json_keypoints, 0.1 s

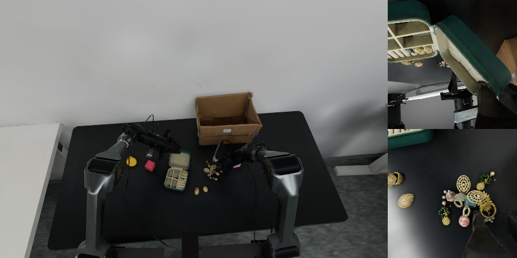R 380 -160 37, 17 44 -88, 91 -41 -3, 34. L 430 35 110, -6 -78 -62, 96 -21 18, 18. Camera -80 -5 1050, 55 -4 -83, -5 -100 1
{"right": {"points": [360.0, -213.4, 142.1, 355.8, -149.1, 37.4, 404.7, -171.2, 35.6]}, "left": {"points": [437.0, 128.7, 184.0, 448.4, 30.7, 113.1, 412.1, 38.7, 106.2]}}

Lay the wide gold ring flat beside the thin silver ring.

{"right": {"points": [362.1, -209.0, 132.6, 357.4, -145.9, 27.1, 406.7, -168.1, 25.5]}, "left": {"points": [437.0, 128.6, 184.1, 447.8, 30.8, 113.1, 412.8, 38.5, 106.5]}}
